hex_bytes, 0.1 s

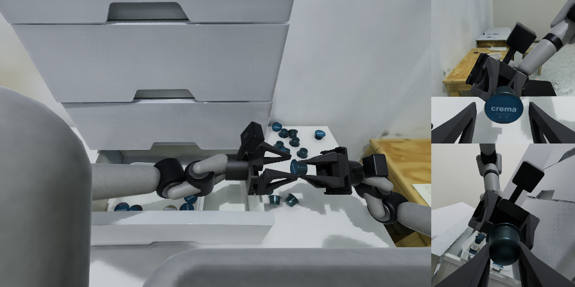R 188 366 279, -96 -25 -11, 3 -50 87, 27. L 155 358 278, 100 1 1, 1 0 -100, 52. Base. Camera 589, 0 72 70, 100 0 0

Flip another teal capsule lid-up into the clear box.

800800800800800800BA580A80081180080080079E800800800
